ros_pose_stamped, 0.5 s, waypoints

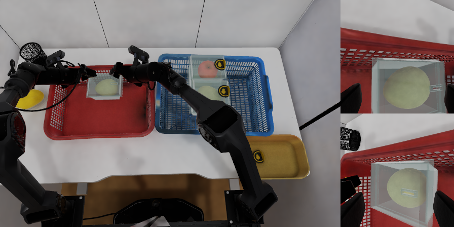R 457 122 135, 36 66 -66, 4 -72 -70, 71. L 460 261 121, 44 -50 -75, -2 -84 55, 84. Camera -21 -21 902, 39 -4 -92, -3 -100 3
right_pose: {position: {x: 0.4566, y: 0.1222, z: 0.1355}, orientation: {x: -0.909, y: 0.049, z: -0.179, w: 0.374}}
right_gripper: {position: 0.0709}
left_pose: {position: {x: 0.4603, y: 0.2606, z: 0.1210}, orientation: {x: 0.933, y: 0.056, z: 0.217, w: 0.281}}
left_gripper: {position: 0.0838}

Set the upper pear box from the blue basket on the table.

right_pose: {position: {x: 0.4333, y: 0.0538, z: 0.1760}, orientation: {x: -0.923, y: 0.036, z: -0.140, w: 0.356}}
right_gripper: {position: 0.0718}
left_pose: {position: {x: 0.4333, y: 0.1801, z: 0.1459}, orientation: {x: 0.932, y: 0.081, z: 0.189, w: 0.298}}
left_gripper: {position: 0.0840}
